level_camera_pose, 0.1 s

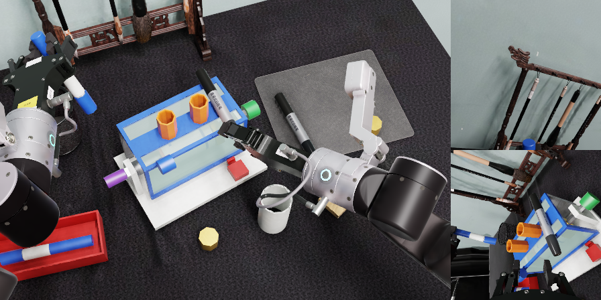R 16 670 384, -69 43 58, 53 85 0, 33. L -238 580 468, -11 20 97, 93 -33 17, 17. Camera 840, 0 88 48, 100 0 0
R504668346431543558553585500033 L441645367489520597593467517017

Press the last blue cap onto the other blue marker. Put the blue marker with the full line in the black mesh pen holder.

R504666349437556553571569511034 L432647374490524597599490512000
